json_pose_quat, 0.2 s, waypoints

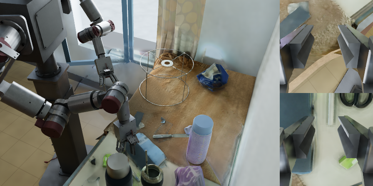R 469 -355 97, 8 -7 -99, -65 -76 0, 29. L 302 -23 139, 39 -57 -73, -82 -57 1, 30. Camera 650 -1019 1041, -15 75 -65, 98 19 0
{"right": {"position": [0.469, -0.355, 0.097], "rotation": [0.017, 0.936, -0.347, 0.051], "gripper": 0.029}, "left": {"position": [0.302, -0.023, 0.139], "rotation": [0.175, 0.824, -0.428, 0.327], "gripper": 0.030}}

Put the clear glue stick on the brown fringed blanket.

{"right": {"position": [0.469, -0.359, 0.071], "rotation": [0.013, 0.935, -0.351, 0.050], "gripper": 0.030}, "left": {"position": [0.303, -0.021, 0.140], "rotation": [0.175, 0.824, -0.428, 0.328]}}
